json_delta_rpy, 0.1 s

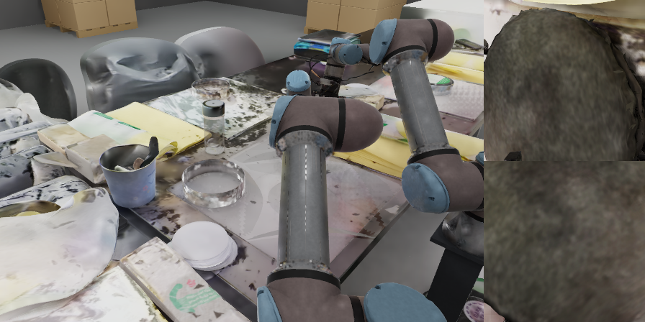R 681 -637 5, -4 28 -96, 99 15 0, 87. L 674 -473 34, 26 -58 -77, -32 71 -63, 88. Camera -55 676 669, 58 -63 -52, -73 -68 1

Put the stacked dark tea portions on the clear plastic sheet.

{"right": {"position": {"x": -0.5, "y": 18.5, "z": 4.6}, "grip": 1.00}, "left": {"position": {"x": -0.2, "y": 18.6, "z": 4.9}}}
